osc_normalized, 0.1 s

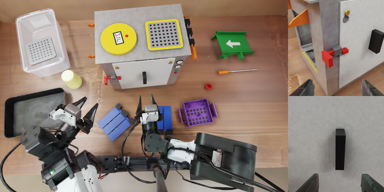R 245 23 169, 100 9 0, 9 -100 1, 39. L 213 219 229, 85 -49 -18, -50 -87 0, 45. Camera 64 30 783, 30 0 -96, -2 -100 -1

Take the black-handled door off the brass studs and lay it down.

[0.067, 0.002, -0.011, 0.008, -0.002, -0.009, 0.20, 0.000, 0.000, 0.000, 0.000, 0.000, 0.000, 0.08]
